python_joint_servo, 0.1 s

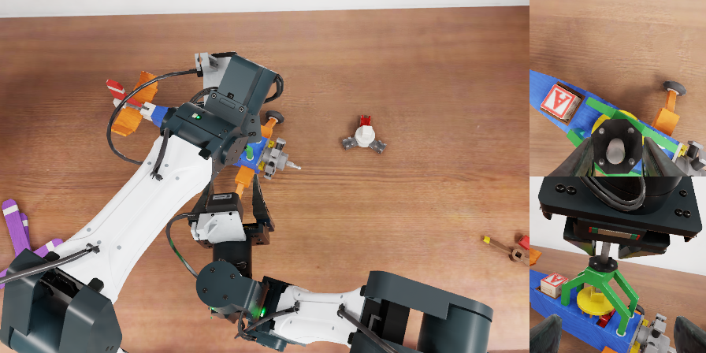R joints 70 107 44 57 71 -5, 283 67 191, 100 -1 -4, 0 -98 17, 69. L joints -31 99 82 -42 -22 -31, 403 79 193, 60 7 -80, 11 -99 -1, 31. Camera 24 20 904, 36 0 -93, -3 -100 -1
right.servo_j([1.222, 1.873, 0.770, 0.992, 1.233, -0.079])
right.gripper.move(0.069)
left.servo_j([-0.545, 1.723, 1.436, -0.740, -0.382, -0.536])
left.gripper.move(0.031)

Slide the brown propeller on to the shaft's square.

right.servo_j([1.206, 1.750, 0.711, 0.789, 1.287, -0.086])
right.gripper.move(0.064)
left.servo_j([-0.544, 1.724, 1.447, -0.743, -0.387, -0.536])
left.gripper.move(0.032)
